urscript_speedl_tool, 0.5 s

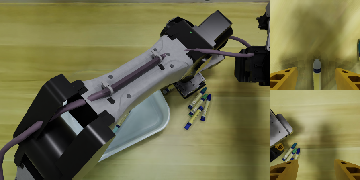R 233 488 179, 1 94 33, 100 0 -4, 45. L 105 625 200, 13 99 9, 55 1 -83, 47. Camera 647, -2 96 26, 100 2 0

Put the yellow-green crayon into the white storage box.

speedl(in_tool([0.000, 0.000, 0.000, 0.00, 0.00, 0.00]), a=5) # right
rq_move(131) # right
speedl(in_tool([-0.007, 0.000, 0.014, 0.00, 0.00, 0.00]), a=5) # left
rq_move(125) # left
